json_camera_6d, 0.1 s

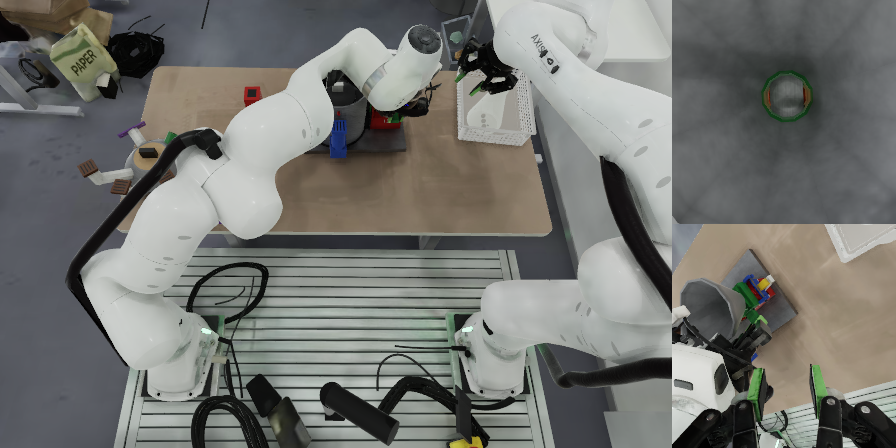R 304 -323 940, -30 18 93, 77 62 13, 38. L 165 -297 1130, -3 17 99, 100 -2 3, 22. Camera 1009, 2 -42 -91
{"right": {"position": [0.304, -0.323, 0.940], "rotation": [0.559, -0.761, 0.331, 0.772, 0.623, 0.129], "gripper": 0.038}, "left": {"position": [0.165, -0.297, 1.130], "rotation": [-0.028, -0.985, 0.169, 0.999, -0.023, 0.029], "gripper": 0.022}}

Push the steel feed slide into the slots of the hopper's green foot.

{"right": {"position": [0.303, -0.323, 0.940], "rotation": [0.558, -0.760, 0.331, 0.772, 0.623, 0.129], "gripper": 0.037}, "left": {"position": [0.165, -0.298, 1.130], "rotation": [-0.028, -0.985, 0.169, 0.999, -0.023, 0.029], "gripper": 0.046}}
